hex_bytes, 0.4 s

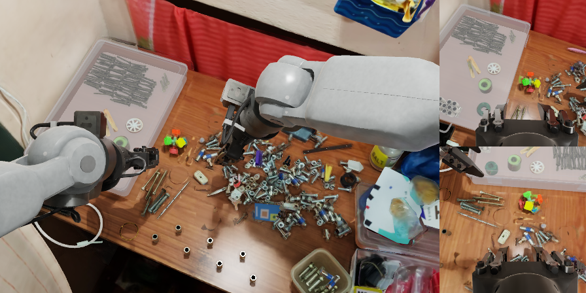R 0 838 448, -34 93 14, 26 -5 96, 41. L -149 783 417, 17 84 52, 99 -14 -9, 55. Camera 914, 0 87 49, 100 0 0

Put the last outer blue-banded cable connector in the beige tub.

89C88F9A579175BA9789D8008008008008008005FA
